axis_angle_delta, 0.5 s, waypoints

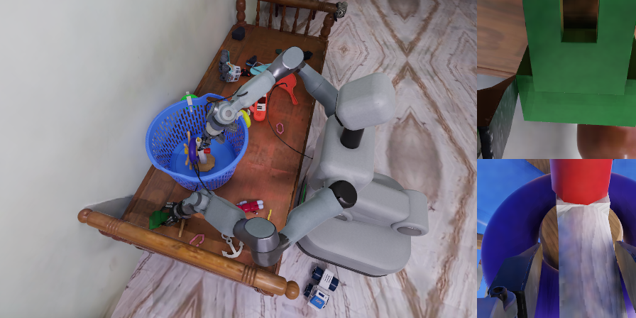R 637 55 164, 46 14 -87, -28 96 1, 42. L 699 424 53, 73 28 -63, -42 91 -8, 65. Camera 241 638 1180, 16 -49 -86, -95 -31 0

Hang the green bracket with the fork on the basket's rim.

right position: -5.0 -3.8 9.1; rotation: -0.03 -0.23 0.97 0.1
left position: -4.0 -1.2 9.4; rotation: 0.79 0.51 -0.34 5.5; gripper: 2.4
